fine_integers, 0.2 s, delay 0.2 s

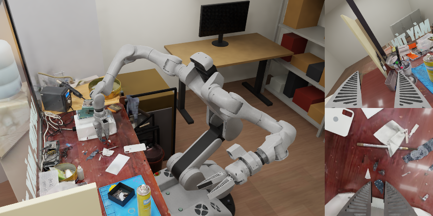R 474 -387 15, 0 0 -100, 100 3 0, 33. L 400 555 410, 95 -11 -29, -25 -82 -52, 99. Base. Camera 912 1075 1275, -43 -70 -56, -85 52 0
47423,-38685,1517,21855,22533,-53,3265,39992,55495,41009,-21852,7843,-16821,9868,0,0,0

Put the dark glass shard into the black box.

47587,-38640,1512,21843,22513,-62,2742,39985,55495,41015,-21852,7844,-16821,10038,0,0,-1
